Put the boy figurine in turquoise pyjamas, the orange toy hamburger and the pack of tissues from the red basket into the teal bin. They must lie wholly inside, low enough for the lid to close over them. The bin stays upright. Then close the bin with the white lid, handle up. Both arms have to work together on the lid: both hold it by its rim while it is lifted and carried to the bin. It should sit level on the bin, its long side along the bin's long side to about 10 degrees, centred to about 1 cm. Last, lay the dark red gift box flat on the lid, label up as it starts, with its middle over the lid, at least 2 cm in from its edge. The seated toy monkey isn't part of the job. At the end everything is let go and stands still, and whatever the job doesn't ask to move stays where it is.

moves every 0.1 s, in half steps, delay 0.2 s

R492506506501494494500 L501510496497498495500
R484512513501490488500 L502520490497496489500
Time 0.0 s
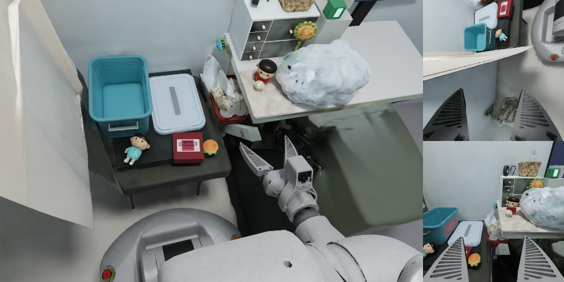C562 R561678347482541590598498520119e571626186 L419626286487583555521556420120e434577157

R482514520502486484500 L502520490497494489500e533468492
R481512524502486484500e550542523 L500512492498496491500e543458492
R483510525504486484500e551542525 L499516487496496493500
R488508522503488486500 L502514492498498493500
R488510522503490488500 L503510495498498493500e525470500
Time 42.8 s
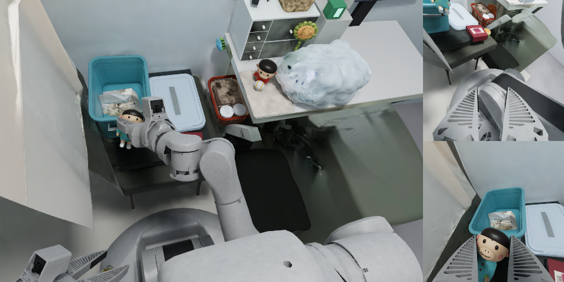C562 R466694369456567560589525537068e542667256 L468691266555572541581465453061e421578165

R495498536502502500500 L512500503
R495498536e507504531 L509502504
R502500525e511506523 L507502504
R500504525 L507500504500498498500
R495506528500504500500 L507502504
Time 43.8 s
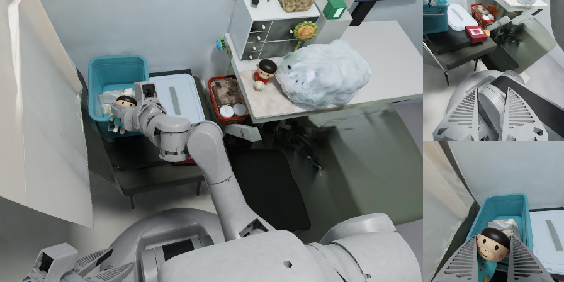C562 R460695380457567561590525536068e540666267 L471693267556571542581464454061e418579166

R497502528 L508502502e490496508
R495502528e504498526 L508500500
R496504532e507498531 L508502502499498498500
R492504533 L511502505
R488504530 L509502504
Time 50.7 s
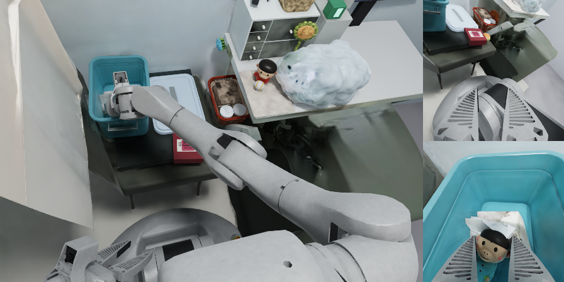C562 R448734403476585547595510530080e527642305 L481698273557568547582459460061e408584175

hold
hold
hold
R507480489
R512462478
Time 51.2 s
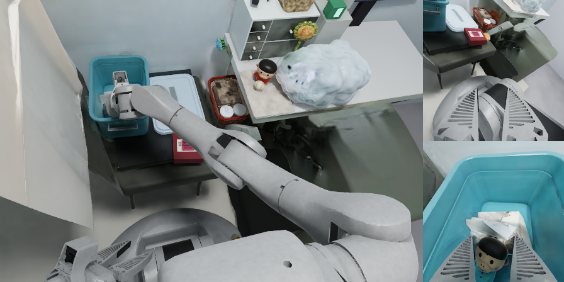C562 R448734403476585547595510530082e528644304 L481698273557568547582459460061e408584175

R523446458
R528434445
R529424441503500505500
R530422440506498510500
R531426436507498512500
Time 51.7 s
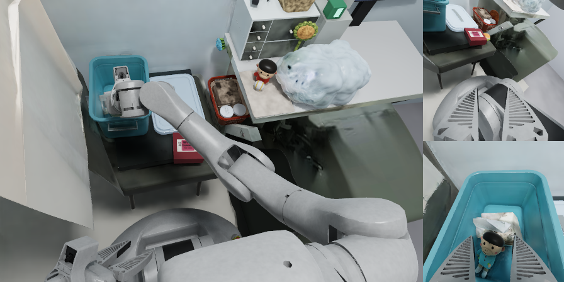C562 R452716396475583549595511530082e532652297 L481698273557568547582459460061e408584175

R520432422507498514500
R509462449503500511500
R507494479
R507506498
R506504501
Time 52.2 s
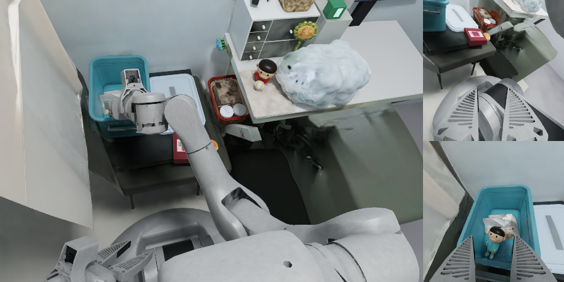C562 R456702385467578553593518531082e531659280 L481698273557568547582459460061e408584175

R508504502
R508504502
R504502499
hold
hold
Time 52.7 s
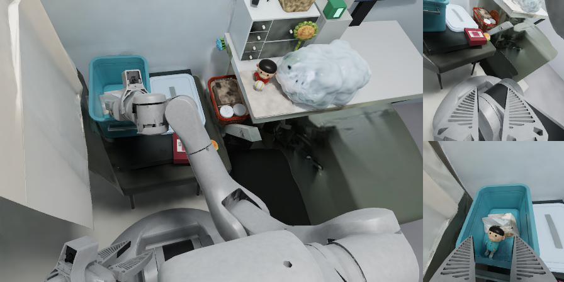C562 R457703385468578553593517531082e532660279 L481698273557568547582459460061e408584175

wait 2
R521498499507496496500
R542494498515492491500
R559496494519488490500
R570496493523488491500
R572500492522488493500
R572508485518482494500e607538478
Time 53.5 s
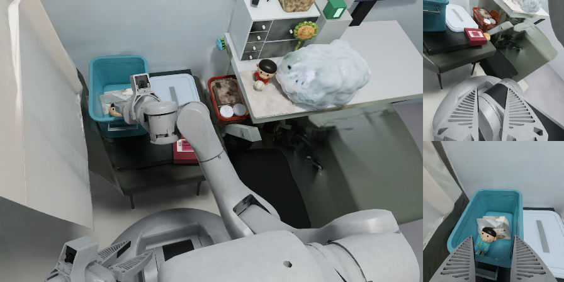C562 R467700385468572561592508538082e543665277 L481698273557568547582459460061e408584175

R573514479516476494500e629530487
R563516481512478495500
R560514484508474494500
R560508484505464495500
R565506488504460493500e667458557
